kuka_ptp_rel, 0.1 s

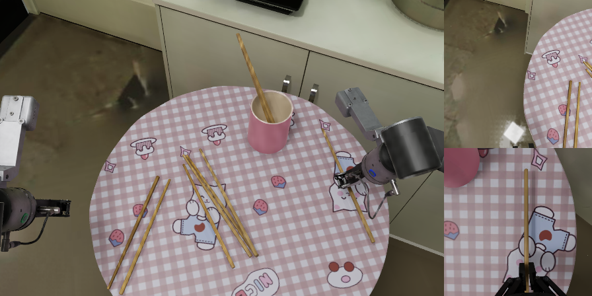R joints 71 57 -94 -95 127 38 -50, 463 -260 37, 27 1 -96, 2 -100 0, 5. L joints -88 65 101 -102 -116 47 31, 490 271 131, 40 -12 -91, -27 -96 0, 14. Camera 122 73 823, 51 -12 -85, -23 -97 0

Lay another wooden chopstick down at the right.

R: PTP_REL {A1 -0.42, A2 -0.24, A3 -0.15, A4 0.40, A5 -0.38, A6 -0.52, A7 0.35}
R: GRIP(0.0)
L: GRIP(14.7)
